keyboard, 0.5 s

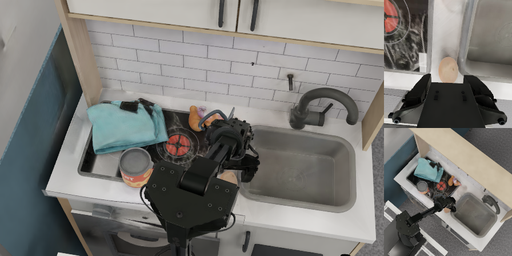R 73 826 433, -1 100 1, 100 1 -5, 49. Camera 951, 0 84 55, 100 0 0

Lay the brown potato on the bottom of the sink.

> f13
